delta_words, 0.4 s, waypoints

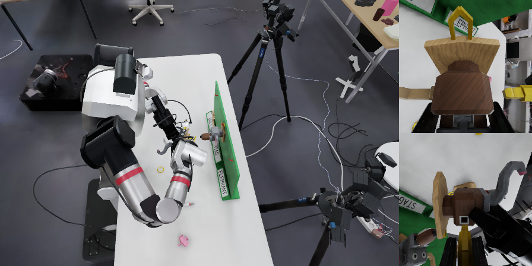R -76 1024 639, -15 77 62, -90 -36 23, 16. L -116 1094 689, 47 62 -63, 14 -76 -64, 57. Camera 1285, 0 82 57, 100 0 0

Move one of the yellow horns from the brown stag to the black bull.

R right 2 up 16 near 12 ccw 1 close 16 L up 1 tipaway 0 close 40
